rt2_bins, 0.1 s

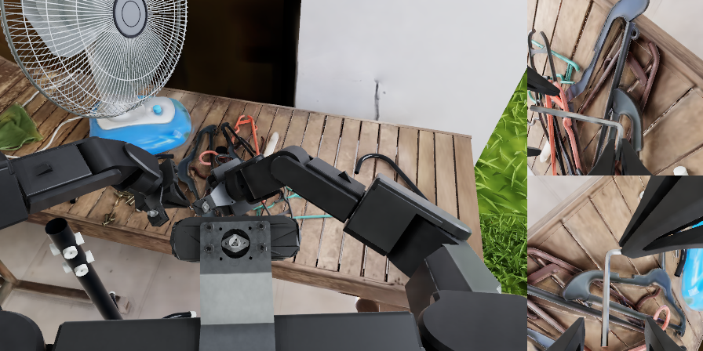R 478 63 120, 37 57 -73, 64 41 65, 38. L 476 127 107, 9 -56 -82, -23 79 -57, 4. Camera -85 -15 802, 67 -3 -74, -5 -100 0

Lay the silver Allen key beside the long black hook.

0 128 128 128 128 128 128 152 128 128 128 128 128 128 255
